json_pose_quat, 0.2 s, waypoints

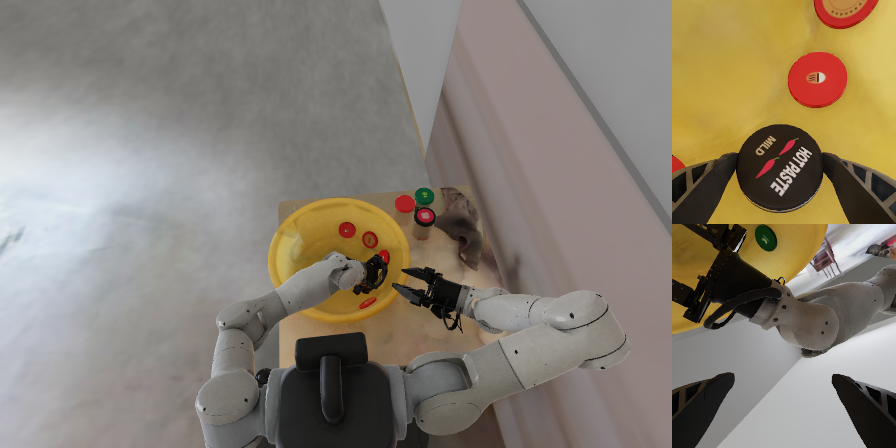R 333 -213 304, 51 85 -14, -73 51 46, 82. L 440 -182 85, 27 -57 -78, 57 -56 61, 66. Camera -124 -9 1301, 55 -3 -84, -9 -100 -3
{"right": {"position": [0.333, -0.213, 0.304], "rotation": [0.477, -0.205, 0.725, 0.452], "gripper": 0.082}, "left": {"position": [0.440, -0.182, 0.085], "rotation": [0.333, 0.883, 0.330, 0.026], "gripper": 0.066}}

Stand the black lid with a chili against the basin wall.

{"right": {"rotation": [0.476, -0.201, 0.725, 0.456]}, "left": {"position": [0.437, -0.188, 0.060], "rotation": [0.272, 0.888, 0.369, 0.031], "gripper": 0.055}}
